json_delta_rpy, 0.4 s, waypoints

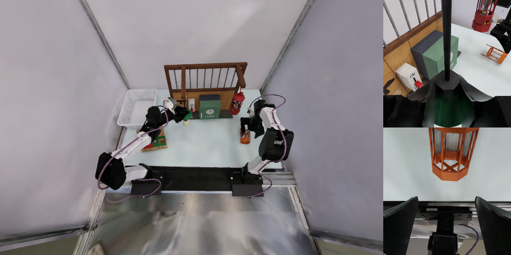R 253 -342 116, 2 5 -100, -9 -99 -6, 84. L 320 60 299, 57 -82 1, -82 -57 -1, 28. Camera -180 7 961, 50 2 -86, 1 -100 -2

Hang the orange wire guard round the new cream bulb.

{"right": {"position": {"x": 4.2, "y": -4.1, "z": -24.0}, "rotation": {"roll": -2.7, "pitch": 0.8, "yaw": -4.2}, "grip": 1.00}, "left": {"grip": 0.00}}
